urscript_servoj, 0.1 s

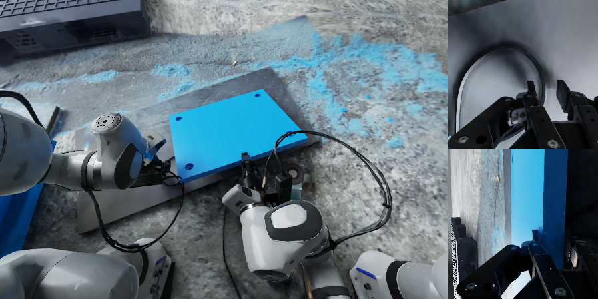R joints -30 -64 100 -148 -32 180 20, 332 55 148, 88 10 -46, -44 -17 -88, 28. L joints -3 -4 3 -171 -3 163 -6, 297 383 39, -7 -2 -100, -16 99 -1, 29. Camera 104 98 728, 41 5 -91, 5 -100 -3
servoj([-0.5226, -1.1177, 1.7523, -2.5784, -0.5546, 3.1416, 0.3411]) # right
rq_move(172) # right
servoj([-0.0600, -0.0705, 0.0512, -2.9867, -0.0561, 2.8448, -0.0960]) # left
rq_move(169) # left

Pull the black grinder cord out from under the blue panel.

rq_move(254) # right
servoj([-0.0545, -0.0532, 0.0398, -2.9812, -0.0346, 2.8561, -0.1217]) # left
rq_move(255) # left
